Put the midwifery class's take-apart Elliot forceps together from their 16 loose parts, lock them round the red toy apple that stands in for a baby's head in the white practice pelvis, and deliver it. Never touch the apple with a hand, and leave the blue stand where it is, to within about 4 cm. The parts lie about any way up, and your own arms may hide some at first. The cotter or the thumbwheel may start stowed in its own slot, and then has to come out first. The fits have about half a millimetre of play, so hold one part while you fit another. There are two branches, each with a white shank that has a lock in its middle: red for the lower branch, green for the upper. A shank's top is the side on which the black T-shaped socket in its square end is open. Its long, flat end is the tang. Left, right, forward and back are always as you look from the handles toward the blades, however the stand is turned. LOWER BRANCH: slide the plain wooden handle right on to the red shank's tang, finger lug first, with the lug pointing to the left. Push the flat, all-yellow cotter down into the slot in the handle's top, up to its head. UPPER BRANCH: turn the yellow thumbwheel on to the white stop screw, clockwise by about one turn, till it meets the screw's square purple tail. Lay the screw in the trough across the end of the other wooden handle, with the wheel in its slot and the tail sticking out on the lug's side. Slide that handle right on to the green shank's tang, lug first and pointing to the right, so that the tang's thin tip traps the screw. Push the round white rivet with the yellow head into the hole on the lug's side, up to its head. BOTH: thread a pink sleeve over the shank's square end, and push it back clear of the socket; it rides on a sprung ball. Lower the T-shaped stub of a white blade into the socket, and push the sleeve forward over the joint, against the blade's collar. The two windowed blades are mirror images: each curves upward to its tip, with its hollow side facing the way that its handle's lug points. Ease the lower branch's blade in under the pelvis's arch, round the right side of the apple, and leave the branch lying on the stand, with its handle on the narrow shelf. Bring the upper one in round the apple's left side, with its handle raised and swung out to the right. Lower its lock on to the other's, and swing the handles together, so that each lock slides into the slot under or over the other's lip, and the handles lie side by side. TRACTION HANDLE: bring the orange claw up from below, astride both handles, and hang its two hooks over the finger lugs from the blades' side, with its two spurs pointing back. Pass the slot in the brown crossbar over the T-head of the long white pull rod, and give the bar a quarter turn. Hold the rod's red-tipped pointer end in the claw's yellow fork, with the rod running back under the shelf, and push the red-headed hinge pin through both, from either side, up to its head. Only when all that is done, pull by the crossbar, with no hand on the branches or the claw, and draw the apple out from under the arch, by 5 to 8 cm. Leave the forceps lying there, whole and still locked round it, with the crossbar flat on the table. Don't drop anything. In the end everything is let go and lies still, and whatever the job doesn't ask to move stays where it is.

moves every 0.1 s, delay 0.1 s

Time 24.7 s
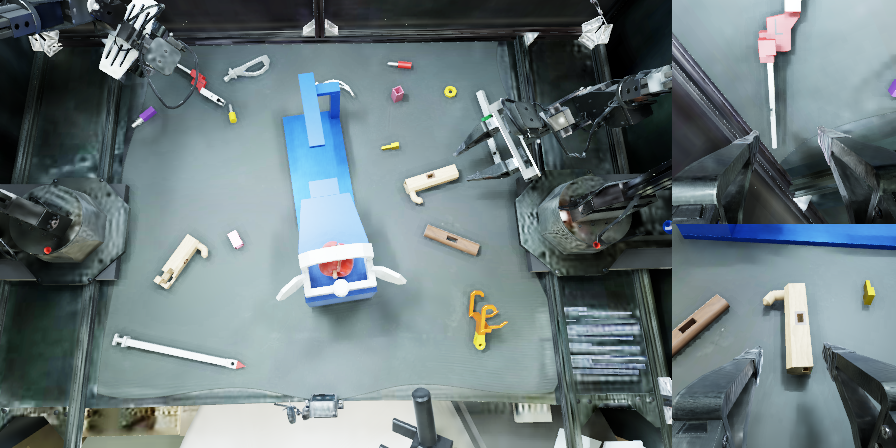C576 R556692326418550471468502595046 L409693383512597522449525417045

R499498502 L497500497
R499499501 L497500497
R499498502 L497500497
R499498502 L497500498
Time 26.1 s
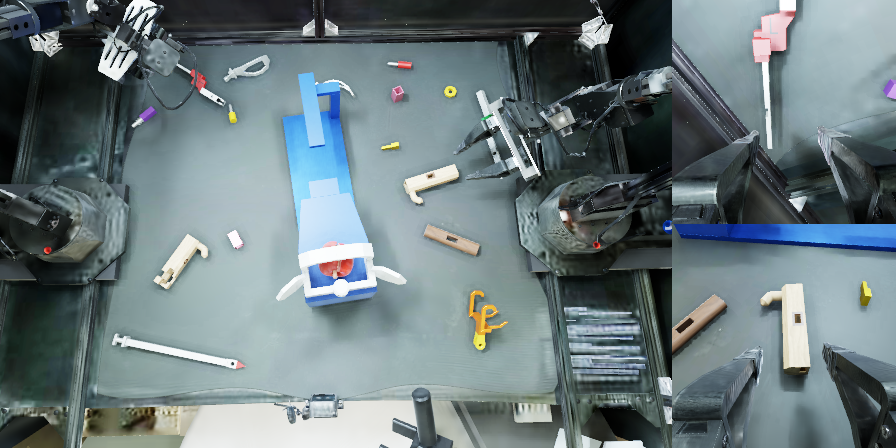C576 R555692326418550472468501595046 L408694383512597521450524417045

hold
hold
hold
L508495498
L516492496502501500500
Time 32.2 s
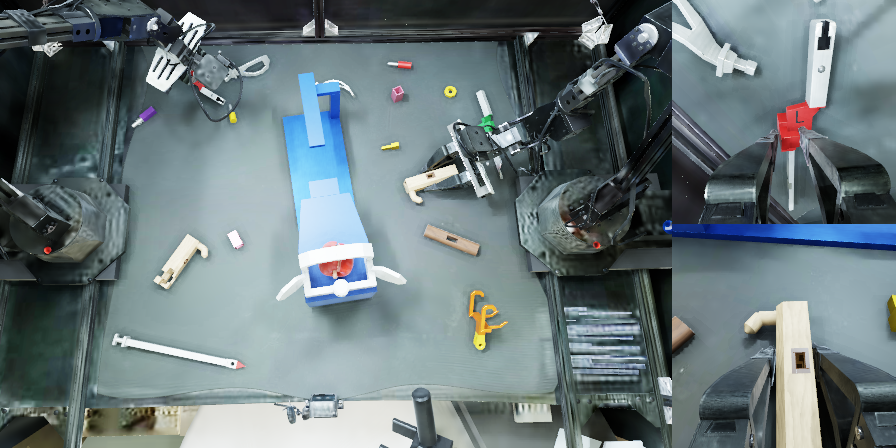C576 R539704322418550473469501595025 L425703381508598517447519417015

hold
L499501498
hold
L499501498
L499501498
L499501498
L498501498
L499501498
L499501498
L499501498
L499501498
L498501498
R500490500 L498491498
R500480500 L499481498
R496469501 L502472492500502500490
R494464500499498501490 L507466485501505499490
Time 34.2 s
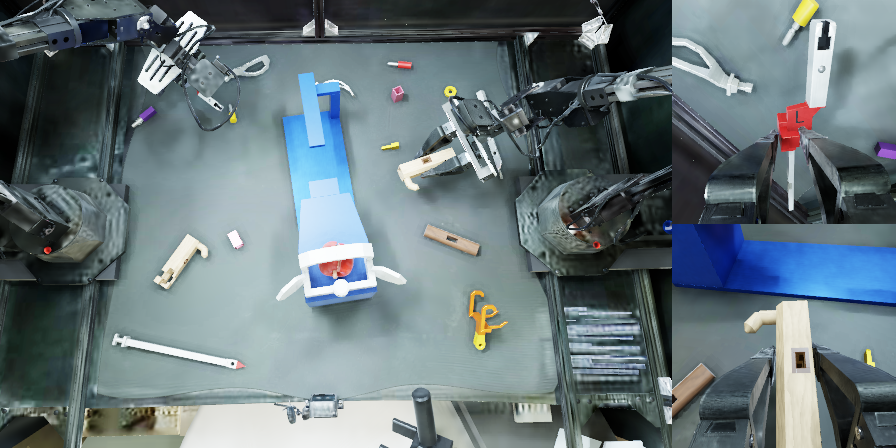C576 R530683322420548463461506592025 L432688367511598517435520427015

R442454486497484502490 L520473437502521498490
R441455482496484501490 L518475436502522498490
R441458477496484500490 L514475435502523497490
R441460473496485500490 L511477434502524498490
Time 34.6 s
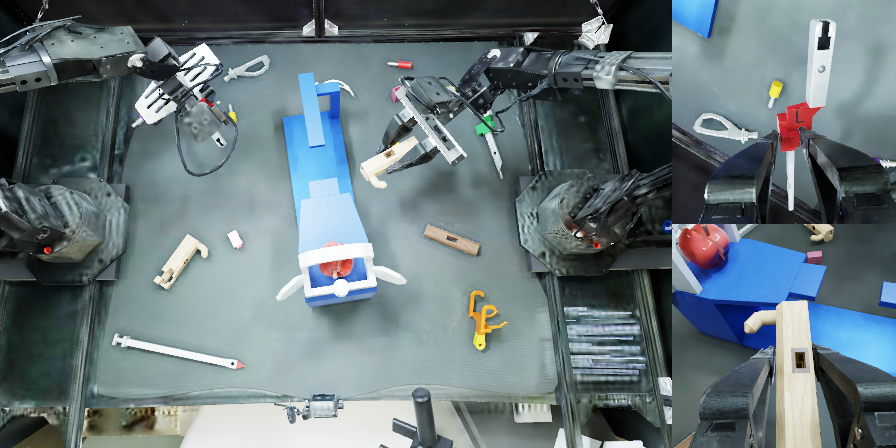C576 R511668316429546446445512583025 L441679345519597516419524447015

R460473480498490501490 L505486457501515499490
R479485490500495501490 L500496480500507500490
R491492498 L496502497
R494495501 L495502500
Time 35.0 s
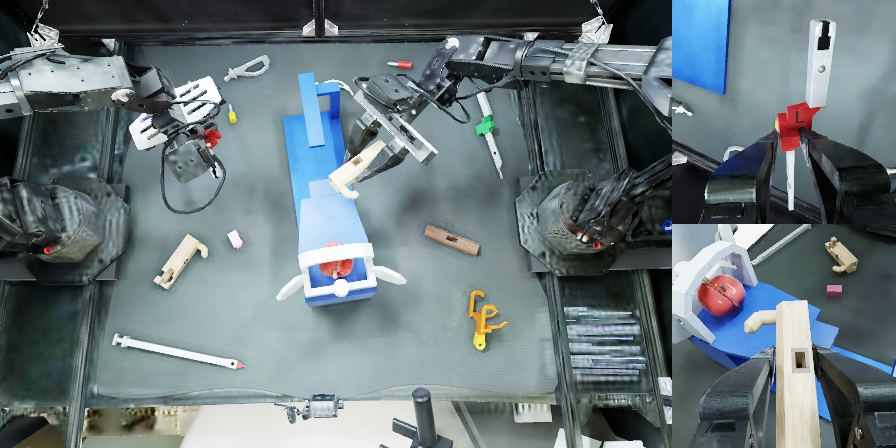C576 R503662310435545439438513577025 L443675334522596514413526459015

R495496500 L496501501
R495495500 L496501501
R495495500 L496502501
R495494500 L496502500
R495495500 L496502500
R494495500 L496502500
R495495500 L496502501
R495495500 L496502501
R495495500 L497501500
R495495500 L497501500
R495495500 L497501500
R495495500 L497502500
R496497499 L497502500
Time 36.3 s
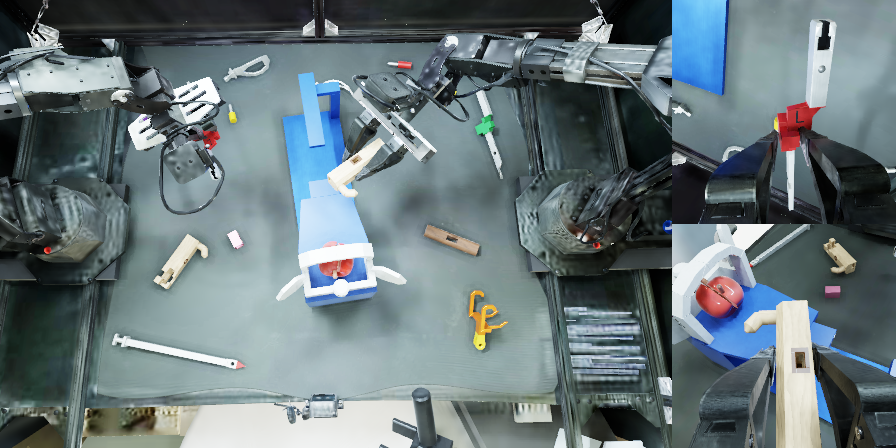C576 R502662311434545440438513577025 L443675334522597514412526459015

R497497499 L498501501
R498498498 L498500501
R498498498
R498498498
R497498499
R498498498
R498499499
R498499499
R498499499
R498499500
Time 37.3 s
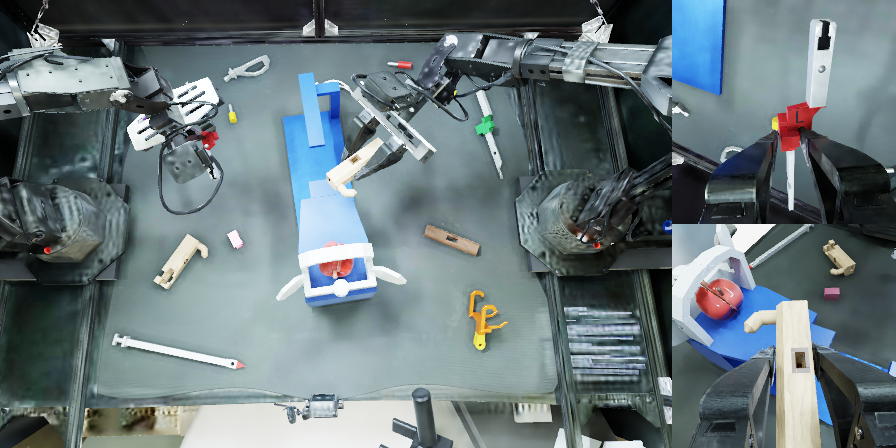C576 R501661311434545440438512577025 L442675334522597514412525459015

R498498500
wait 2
R481487487499495499490 L503492477501509498490
R462474473498490498490 L505484453502518497490
R452469460498486498490 L504478434502525497490
R452469455498485497490 L501477430501528497490
R458473459500487497490 L494477432501528497490
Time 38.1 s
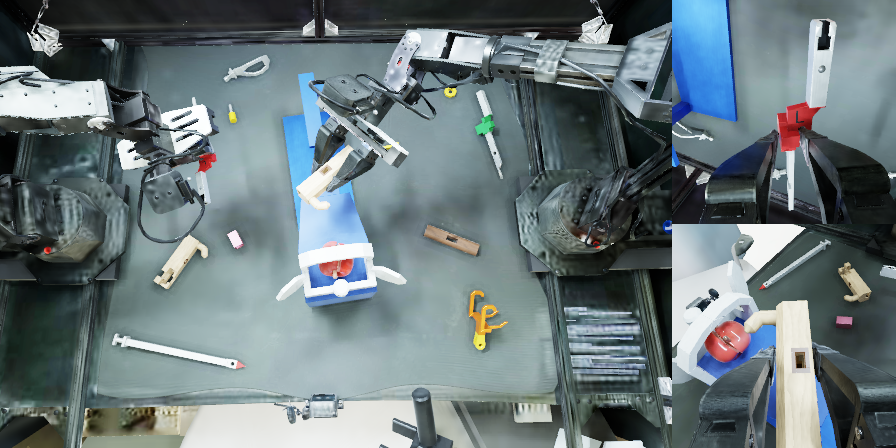C576 R489653301443545431430518570025 L444669319528596511407529478015

R463476462501488497490 L490477433501527498490
R472481472502492498490 L485475434501528498490
R479485478502494499490 L482473437501529498490
R488490489501497501490 L479466441501529499490
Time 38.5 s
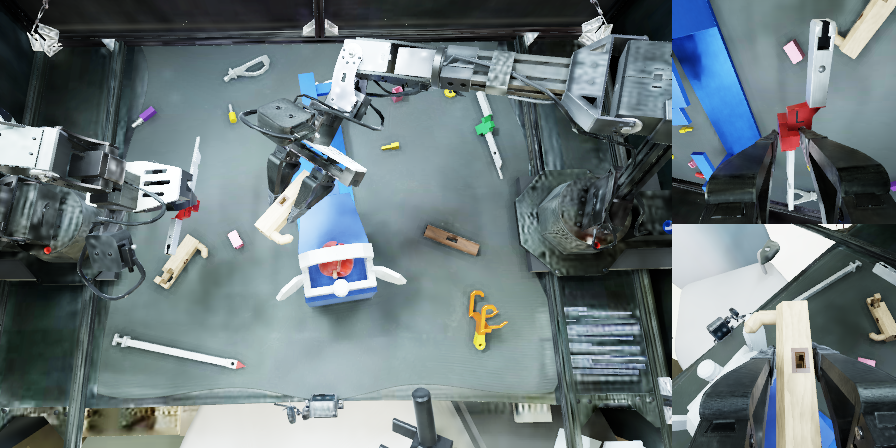C576 R476646287455547424423522559025 L439660293532595500406532515015

R495495497 L476461443501529500490
R498497501 L477455447503527503490
R500496502 L479451451504526505490
R500499501501500500490 L503457455508519511490
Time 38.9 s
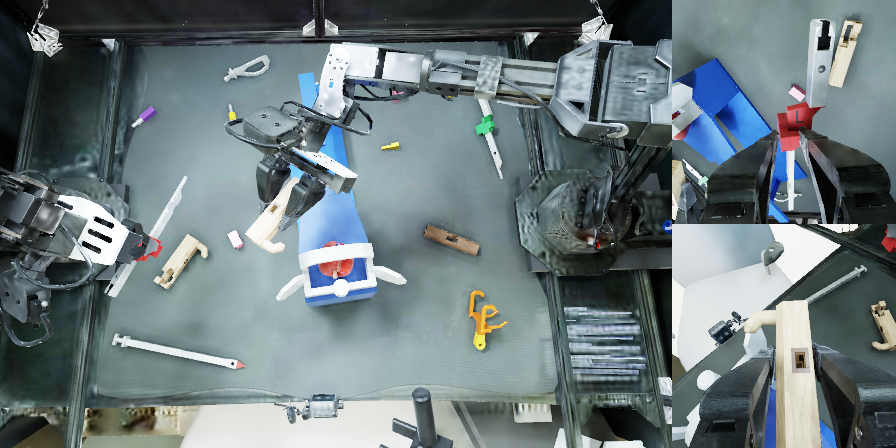C576 R475646285456547424422522558025 L432648277529595493414530542015

R499501501 L526466458511512515490
R500501502 L539491459510506513490
L541510459507504509490
R500498502 L532519462504504505490
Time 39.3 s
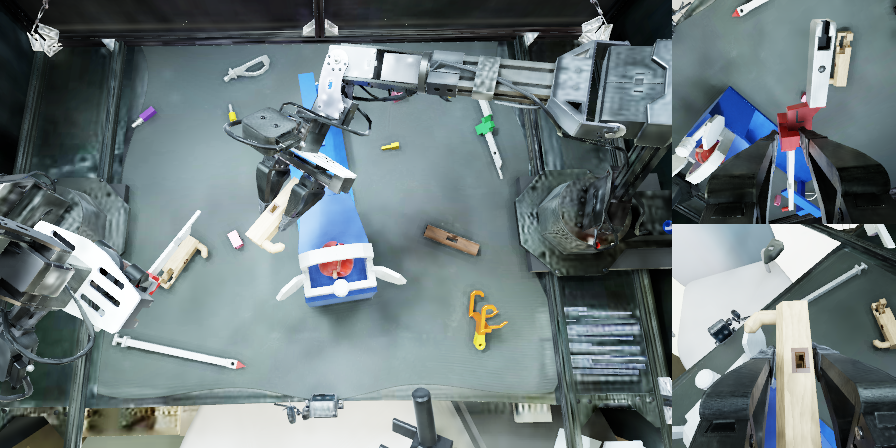C576 R475646286456548424422522558025 L440639264513599499418511556015

R500498502 L524519466502505502490
R500498502 L518511483500503500490
R500497501 L517504500
R500497501 L512499504
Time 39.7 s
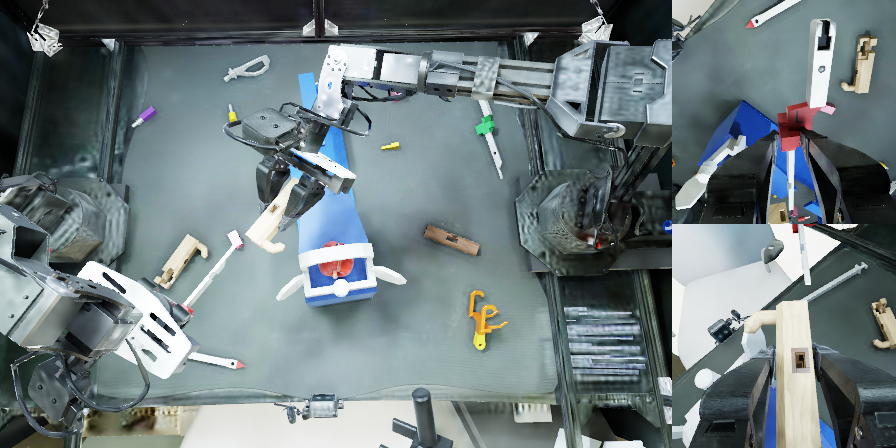C576 R475647286457548424422522558025 L448646256509600501420507560015

R500497501 L508498503
R500496501 L504498498
R500497501 L503498497
R500497501 L503498496
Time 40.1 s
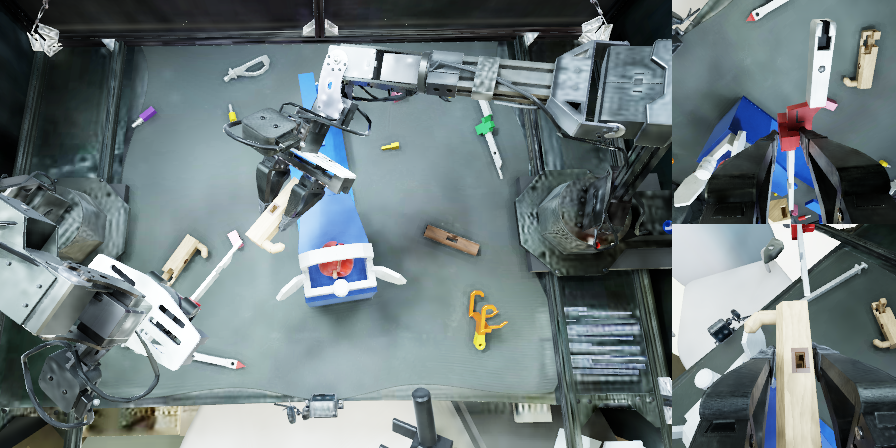C576 R475647286457548424422522558025 L450646257509600501420507559015

R500497501 L502498498
R500498501 L502499498
R500497501
R500497501
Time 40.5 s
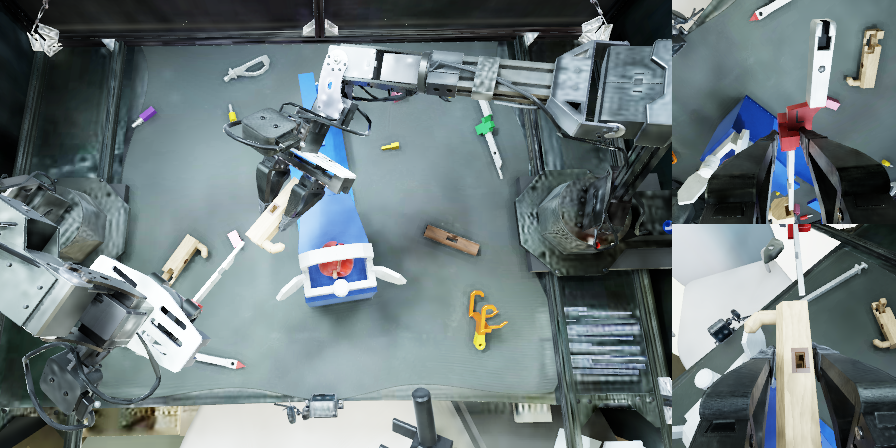C576 R475647286457548424422522558025 L450645257510599501420508559015

R500498501
R500497501
R500497501
R500497501
R500498501
R500499500 L499501502
R500500499 L498503503499501500490
L497503504
L497502504
L500501504
L502500502
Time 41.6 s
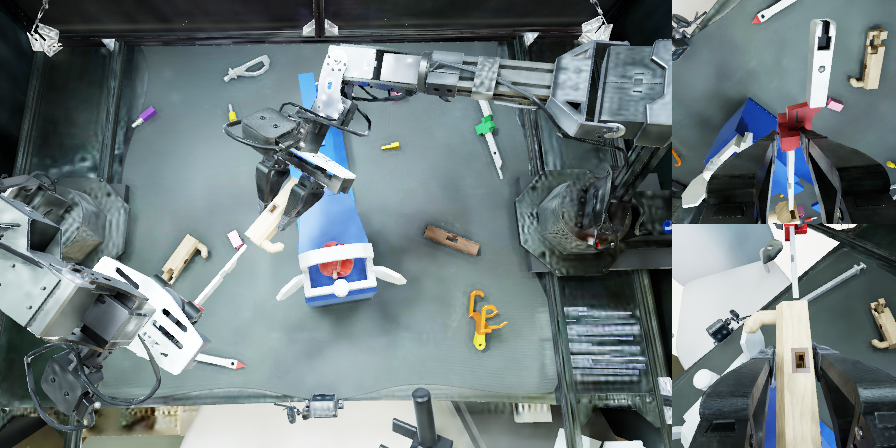C576 R475647286456548424422521559025 L451646256510599500421508561015

L501500503
L502500503
L501500502
R501498500 L501500503
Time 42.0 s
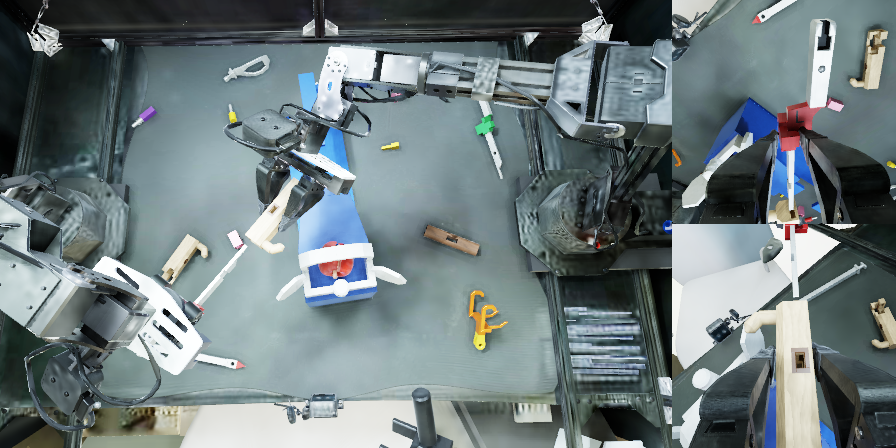C576 R475647286456548424422521559025 L451646256510599500421508561015

L502500503
R500498500 L501500503
R500498499 L501500503
R500497500 L501500503
R500497500 L501500503
R501498500 L501500503
R500498500 L501500503
R500497500 L501500502
R500497500
R500497500
R500497500 L500500502
R500497500 L500500502
R500497500
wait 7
L500500504
L499501509501500499490
L499501508
L498500505
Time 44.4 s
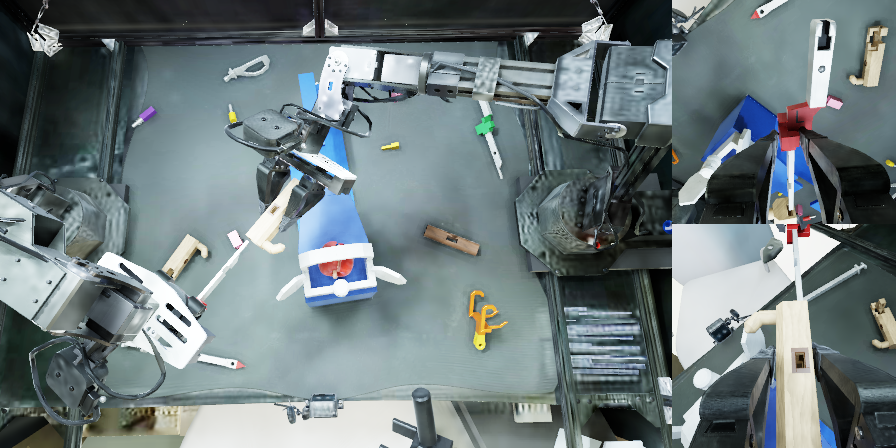C576 R475647285456548424422521559025 L451646258510599500420508560015

L500499500
L501500498
L503500500
L504500502
L505500504
L505500505
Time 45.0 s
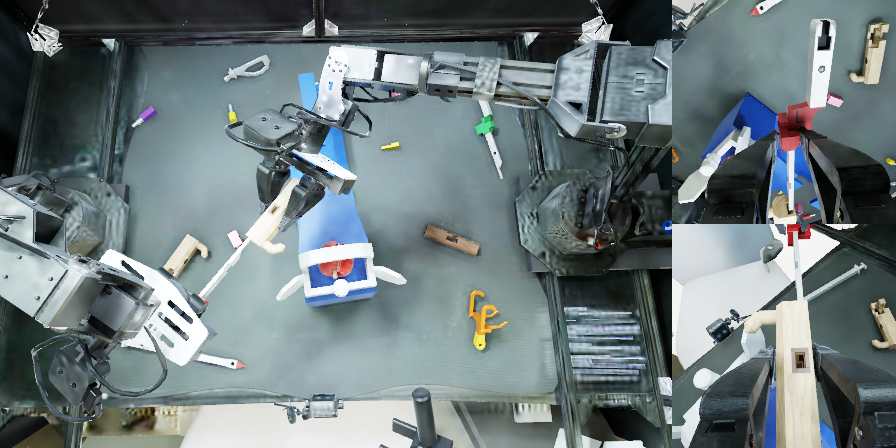C576 R475647285456548424422521559025 L452646259511599500421508561015

L506501506
L506501505
L505500504
L502500502
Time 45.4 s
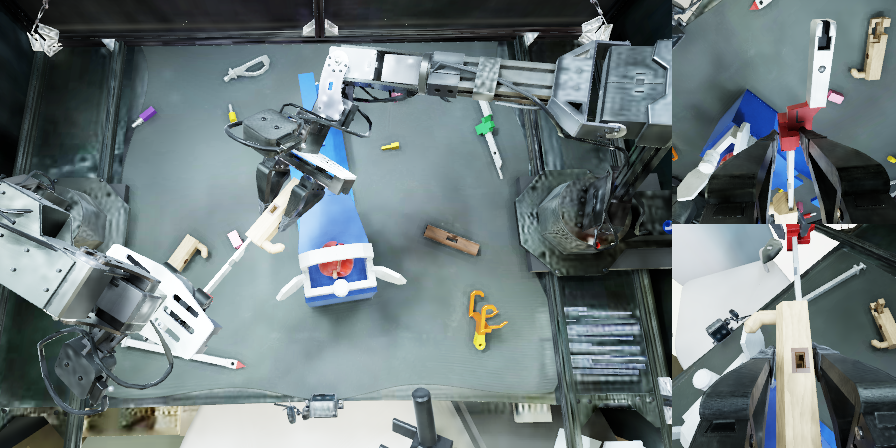C576 R475647286456548424422521559025 L453646261511599501421508560015

hold
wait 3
L503498503
L504495507
L506496509
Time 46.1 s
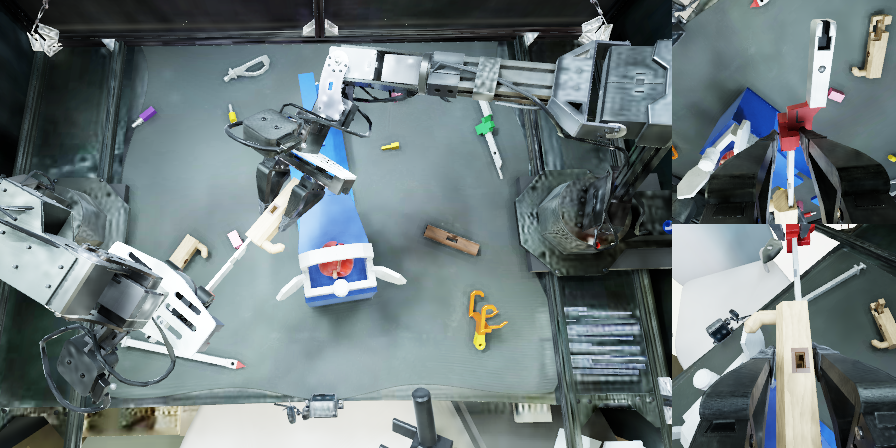C576 R475647285456548424422521559025 L454645262511599501421508560015

L507498509500500499490
L508500510
L509500511
L509501511
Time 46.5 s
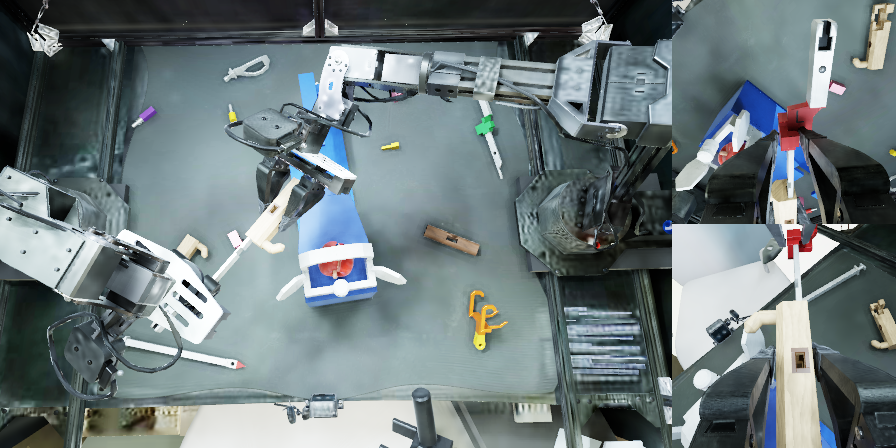C576 R475647285456548424422521559025 L456645264512599500421509560015

L509501511
L506501508
L504501505
L502500503
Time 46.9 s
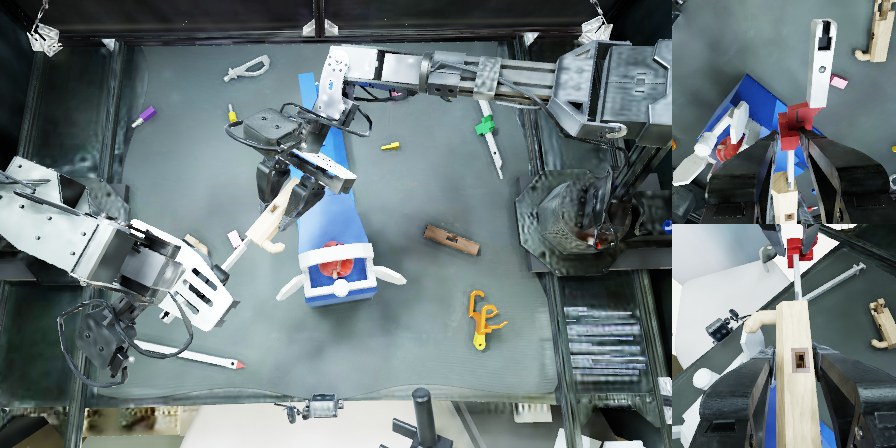C576 R475647286456548424422521559025 L458645267512599500421509560015

L501500502
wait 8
L504500505502500500490
L508501509
L510501513
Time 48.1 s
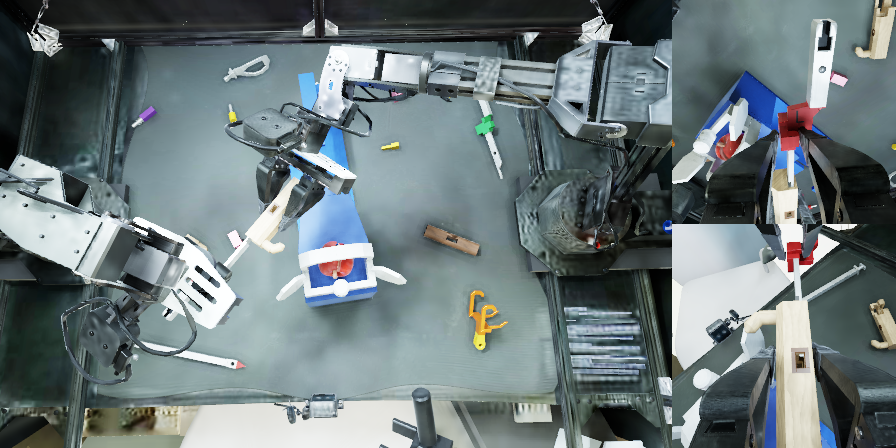C576 R475647286456548424422521559025 L459645268511599501421508560015

L512501517502500499490
L514500518501500497490
R499501497 L516500521500499495490
R498500497 L519499524500498496490
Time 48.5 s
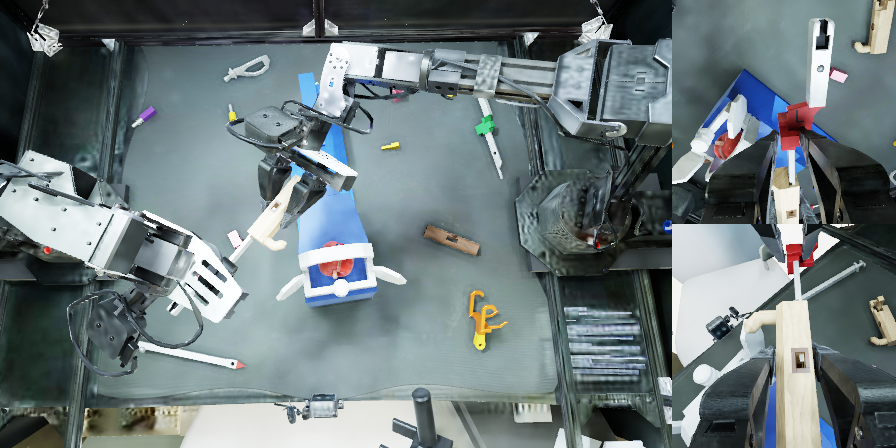C576 R476647287457549424421521558025 L461646269511599500422509562015

R497499496 L521500528501498496490
R497499496 L522500531503497497490
R496497493 L524499533504496497490
R495497491 L523497531504496497490
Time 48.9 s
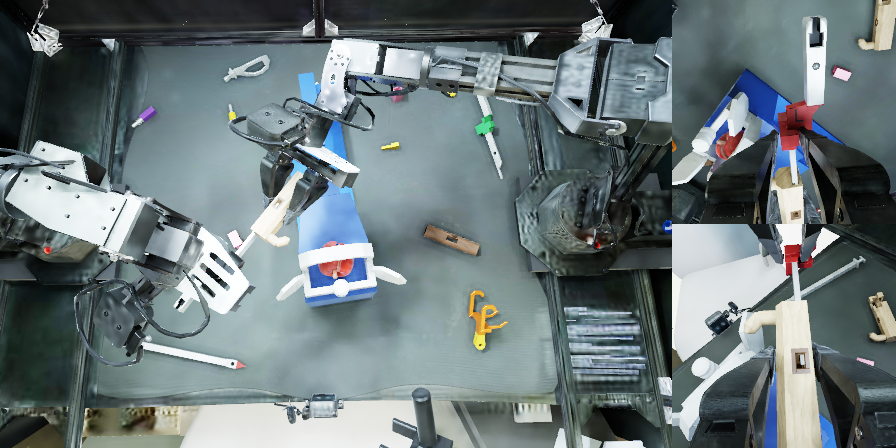C576 R476648288457550425421520558025 L462646271509600498423508563015

R495497490497501500490 L521497530504496496490
R494496490497501500490 L519496528503495495490
R494496490497501500490 L518496529503495494490
R494496489497501501490 L517497528503495495490
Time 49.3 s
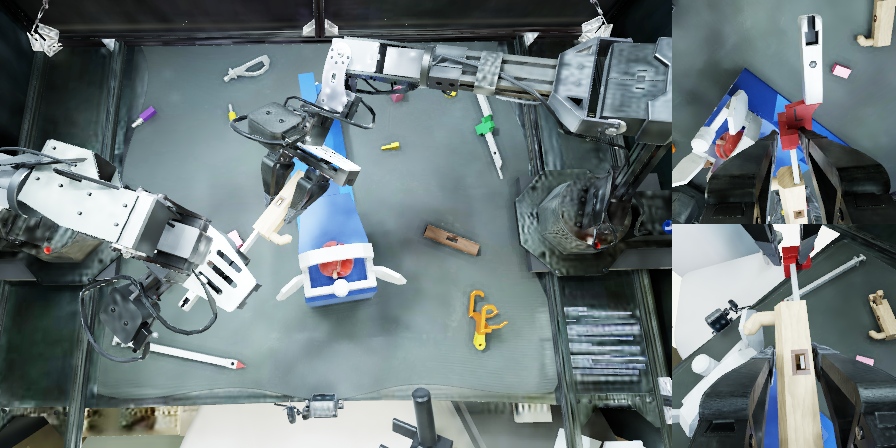C576 R477648289458550425421521558025 L463646272508600498424507564015

R494496489497501501490 L517497527503495495490
R494496489497501501490 L517497527503495495490
R494496489497501501490 L517497526503495495490
R494496488497501501490 L517497526503495495490
R494496488497501501490 L517497526503495495490
R494496489497501501490 L517497526503495495490
R494496488497501501490 L517497526504495494490
R494496489497501501490 L517497527504494494490
R493496489497501501490 L517497527504495495490
R493496488497501501490 L517497527504495495490
R494496488497501501490 L500500500500500500490
R494496488497501501490
R494496488497501501490 L502500503
R495497490497501500490 L504500504
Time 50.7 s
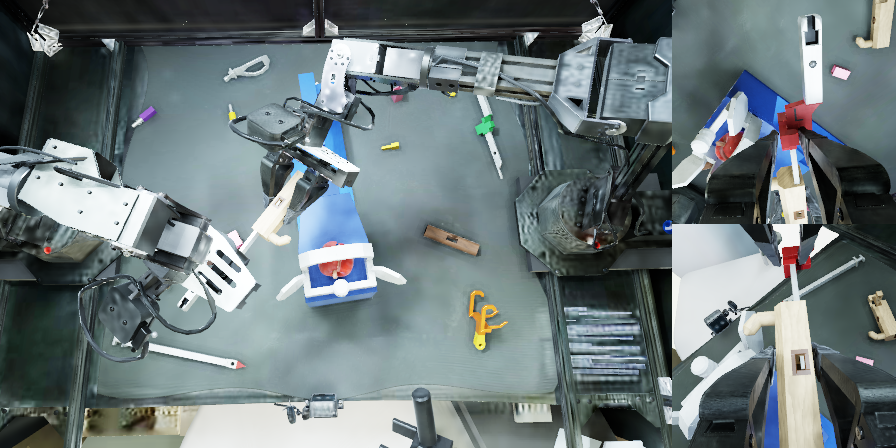C576 R476648288457550425421520558025 L463646271507600498424507564015

R498499495498500500490 L504500505
R500500500500500500490 L503500505
L504500505
L504500505
L504500505
L504500505
L504500506
L503500505
L503500505
L503500505
L503500505
L503500505
L503500505
L503500505
L503500505
L503500505500498498490
L503499505498496496490
L503499504497495495490
L502499504496495495490
L501499504496495496490
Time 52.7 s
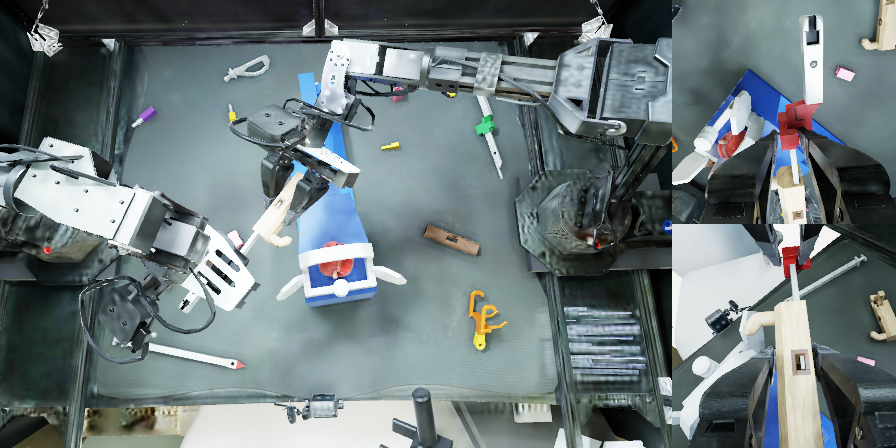C576 R477648288458550425421521558025 L463646271511599495422512562015

L501499505496494496490
L501499507497495497490
L502499508497496497490
L502499509498496498490
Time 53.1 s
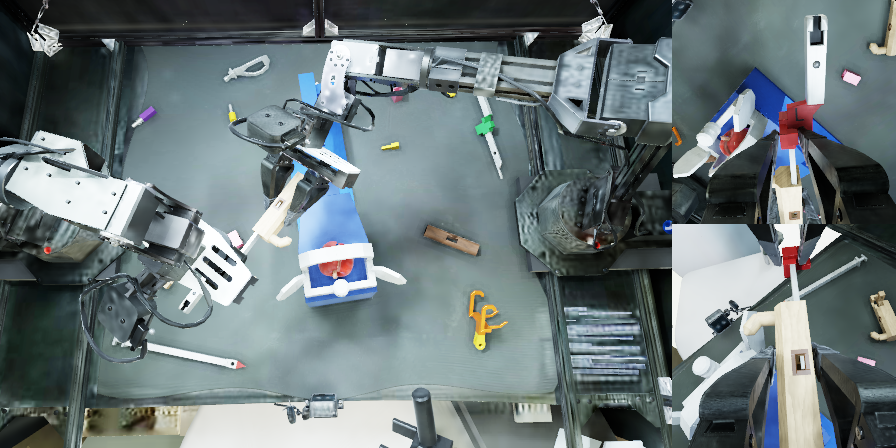C576 R477648288458550425421521558025 L463646271514599492421516559014

L504500511499497499490
L506499512500497499490
L507500513500497499490
L507499512500497498490
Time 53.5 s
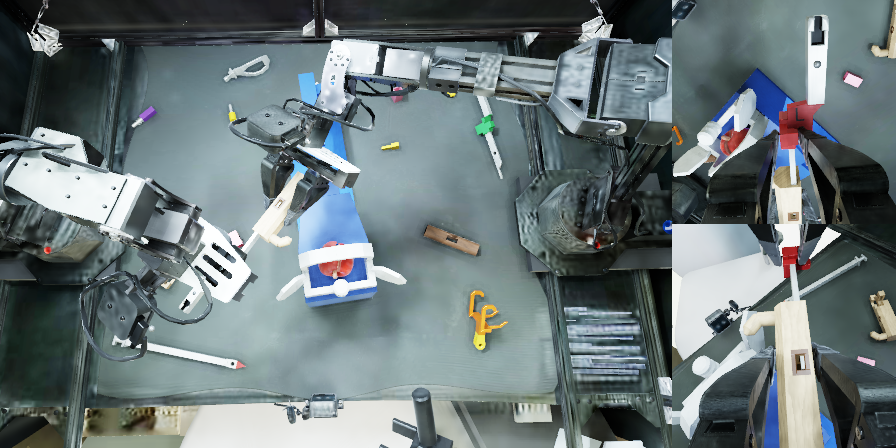C576 R477648288458550425421521558025 L463646271514599491421517559014

L507499512501497498490
R498499499 L507500512501497498490
R498499499 L506500512501497498490
R498499499 L507500512501497498490
R498499499 L507499512501497498490
R498499499 L507500512501497498490
R498499499 L507500512501497498490
R498499499 L506499511501497498490
R498499499 L507500512501497498490
R498499499 L506500512501497498490
L507499512501497498490
R498499499 L506500512501497498490
L507499512501497498490
L507499512501497498490
R498499499 L507499512501497498490
R498499499 L506500510
R498499499 L504499508500499499490
R498499499 L503499507
L502499506500500499490
R498499499 L501499506
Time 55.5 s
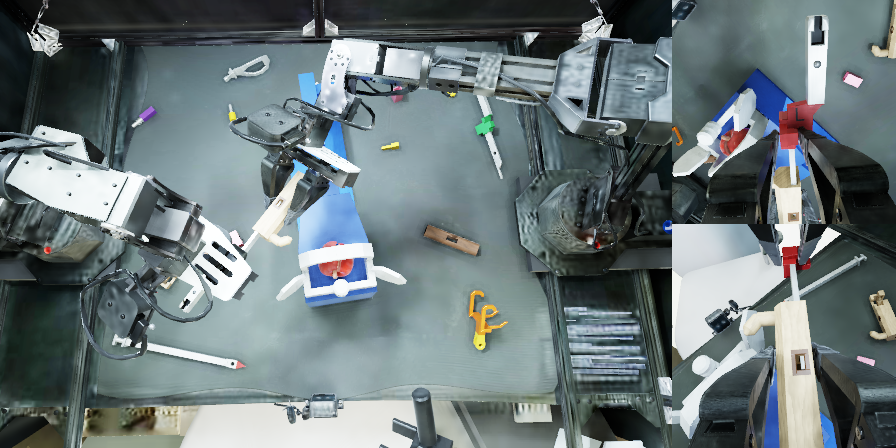C576 R477648288458550425421521558025 L463646271514599490421517559014

R498499499 L499500507500501499490
R498499499 L499499508
R498499499 L499500509500501499490
L497501505
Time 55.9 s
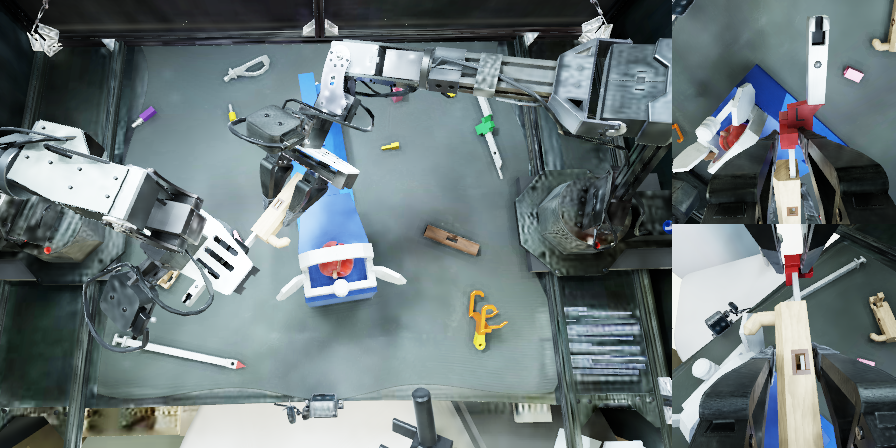C576 R476647287457550425421520558025 L464646274515598491422518560014

R501501502 L496500502
R501501501 L498500500
R501501501 L499501500
L500500500499499501490
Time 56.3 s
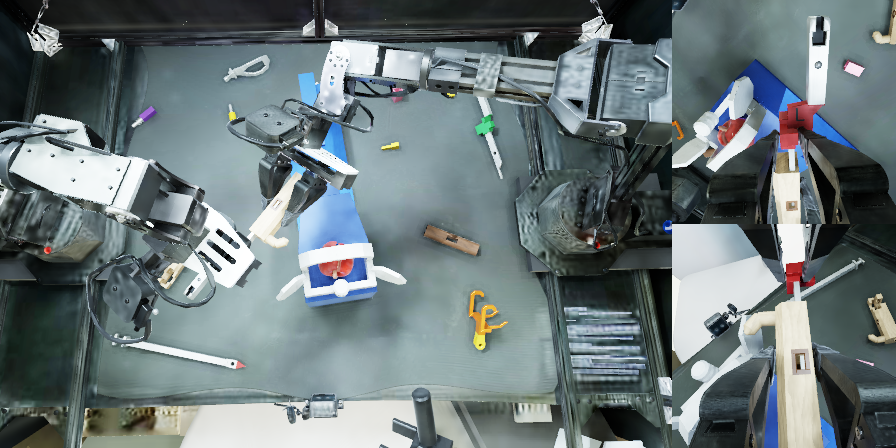C576 R476647287457550425422520559025 L465646275516598491422518560014

R501501501 L502500500
R502501501
R502501501 L499500497
R501501501 L498500496
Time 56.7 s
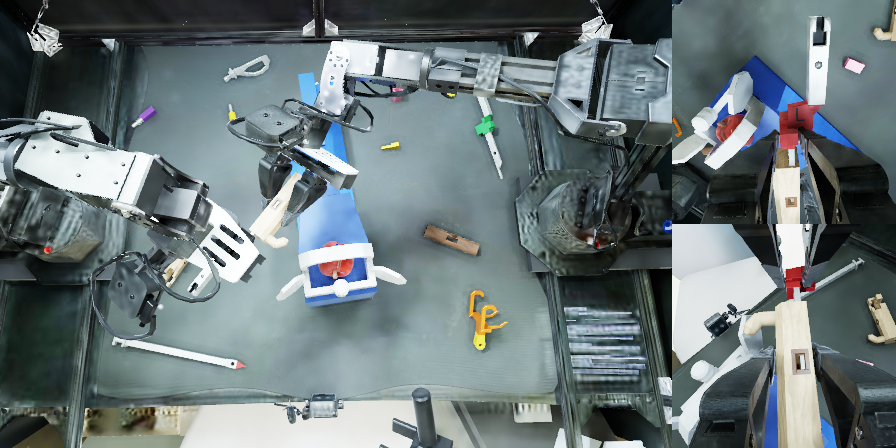C576 R476647287457550425421520559025 L466646276516598491422518560014

R501501501 L498500495
R501501501 L497500495
R501501501 L497500496
R501501501 L498500496
R502502501 L498500496
R501501501 L498500496
R501501502 L498500496
L498500497
R501501502 L498500496
R501501502 L498500496
R501501502 L498500496
R501501502 L498500496
R501502502 L498500496
L498500496
L497500496
R501502501 L497500497
R501501502 L498500496
L498500497
L497500496
R501502501 L498500496
L497500497
L497500497
L497500496
L497500497
L498500497
L497500497
L498500496
L498500496
L498499496
L497500496
L497499496
L497499496
L497499496
L497499496
L498499496
L497499496
L500498499
L502500502
L504499505
L505498506
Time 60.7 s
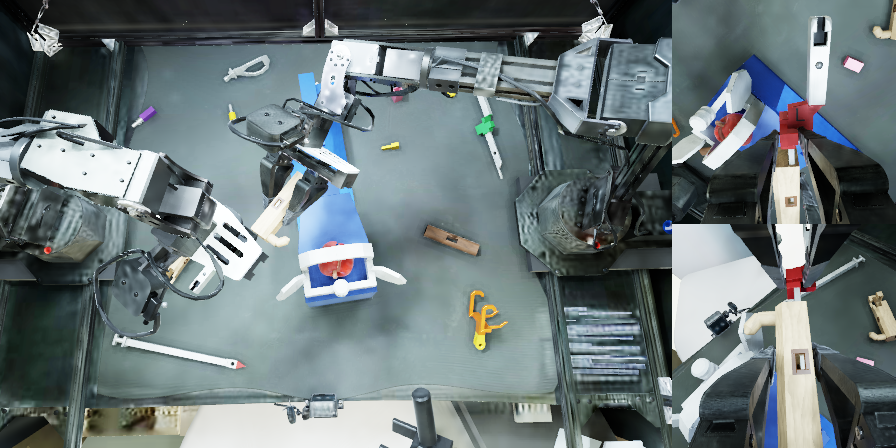C576 R476648288457550425422521559025 L466647277515599491422517560014

R498498498 L506497507
R499498497 L508497509
R498499497 L506498506
R498499497 L502498501
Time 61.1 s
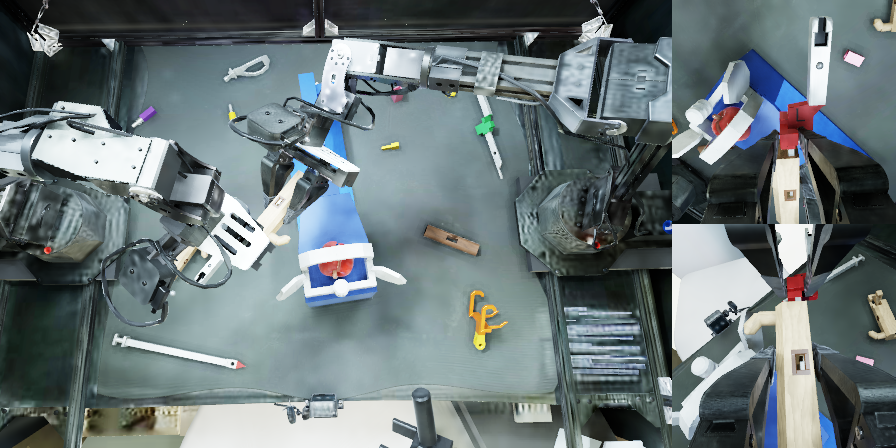C576 R476648288457550425422521559025 L468647280515599491421517560014

R499498497 L501498499
R499499497 L500498498
R499498497 L500498498
R499498497 L500498497
R499498497 L500498498
R499499497 L500498497
R499499498 L500498498
R499498498 L500498498
R499499498 L500498498
R499499498 L499498498
R499498499 L499498498
L500498498
R499499499 L500498498
R499499498 L499498498
R499499499 L499498498
R499499499 L500498498
R499499499 L501498500499500499490
R499499499 L502499503498500498490
L502498502498500498490
R499499499 L501499502
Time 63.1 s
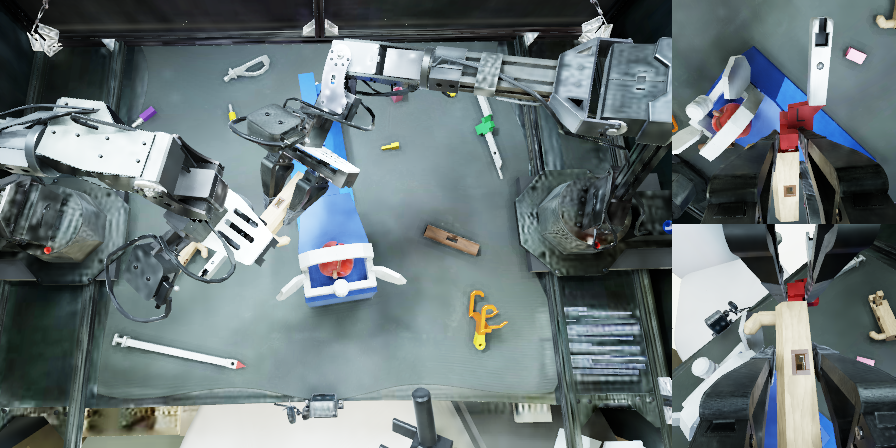C576 R476648288457550425421521558025 L469646280515598490422518559014

L500499502
L501499502
R498499499 L500499502
R498498499 L500499502
L500498502
R498498499 L500498502
R498498499 L500498502
L500499502
R498499499 L500499502
R498499499 L500498502
R498499499 L500499502
R498499499 L500499502
L500499502
R499499500500500501516 L499499499
R499499499500500501516 L497498496
R499499500500500501513 L497498496
